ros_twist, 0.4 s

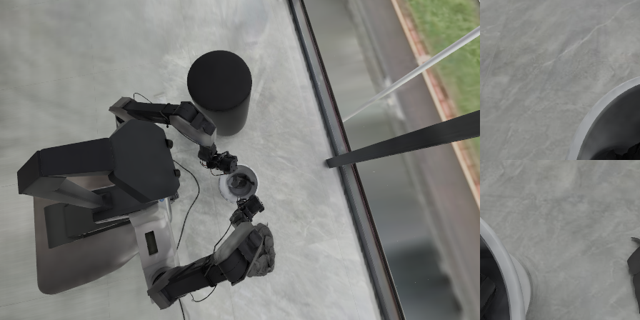R 332 -202 309, 17 -3 -98, -2 -100 2, 78. L 344 44 309, 50 -1 -86, -2 -100 0, 60. Camera 331 -94 1205, 5 16 -99, 95 -31 0

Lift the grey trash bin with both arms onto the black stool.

right_twist: {linear: {x: 0.006, y: 0.035, z: 0.004}, angular: {x: 0.02, y: -0.01, z: -0.02}}
right_gripper: {position: 0.080}
left_twist: {linear: {x: 0.000, y: 0.000, z: 0.000}, angular: {x: 0.00, y: 0.00, z: 0.00}}
left_gripper: {position: 0.060}
